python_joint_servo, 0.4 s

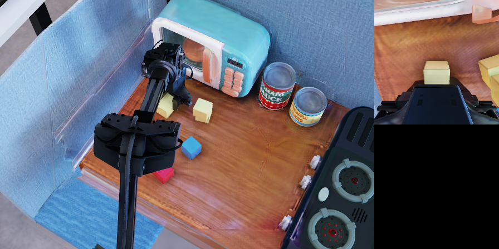R joints 25 44 -17 1 63 28, 391 186 26, 0 2 -100, -5 -100 -2, 28. Camera -14 -125 870, 39 26 -88, 55 -83 0
arm.servo_j([0.433, 0.766, -0.304, 0.010, 1.099, 0.484])
arm.gripper.move(0.028)

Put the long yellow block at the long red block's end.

arm.servo_j([0.429, 0.715, -0.300, 0.008, 1.147, 0.422])
arm.gripper.move(0.015)
